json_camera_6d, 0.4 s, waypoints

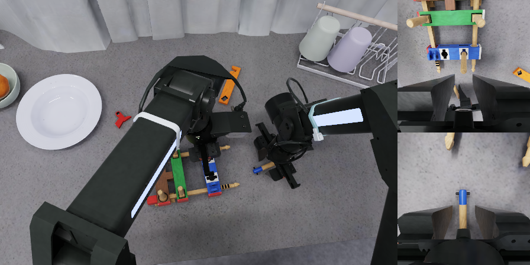R 168 85 765, -16 45 88, -39 -85 36, 36. L 15 28 651, 17 35 92, -16 -91 38, 27. Camera 756, 1 -38 -92
{"right": {"position": [0.168, 0.085, 0.765], "rotation": [-0.909, 0.282, -0.306, -0.386, -0.848, 0.364], "gripper": 0.036}, "left": {"position": [0.015, 0.028, 0.651], "rotation": [-0.971, 0.214, 0.102, -0.161, -0.910, 0.381], "gripper": 0.027}}

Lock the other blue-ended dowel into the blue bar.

{"right": {"position": [0.168, 0.089, 0.766], "rotation": [-0.909, 0.280, -0.309, -0.386, -0.844, 0.372], "gripper": 0.000}, "left": {"position": [0.014, 0.028, 0.651], "rotation": [-0.971, 0.215, 0.101, -0.162, -0.909, 0.384], "gripper": 0.028}}
